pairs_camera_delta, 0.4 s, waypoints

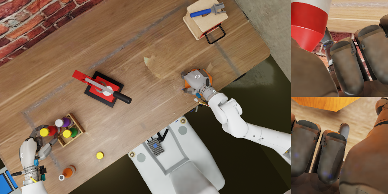R 197 -68 953, -1 7 100, 10 99 -7, 46, tips -70 -133 233, -67 -190 234, -33 -144 134, -12 -146 130, 7 -153 122. L -419 153 856, 36 -46 81, -80 -59 2, 41, tips -58 138 219, -58 192 221, -24 149 122, -4 151 119, 16 156 110. Camera 979, 1 -7 -100

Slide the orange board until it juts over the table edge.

R: rotation rx=+0.1 ry=+0.1 rz=+0.0 grip=+2 thumb thumb_x=+0 thumb_y=+0 thumb_z=+0 index index_x=+0 index_y=+0 index_z=+0 | L: position x=+1 y=+2 z=+14 rotation rx=-0.5 ry=+0.1 rz=+0.2 grip=-13 thumb thumb_x=+0 thumb_y=+0 thumb_z=+0
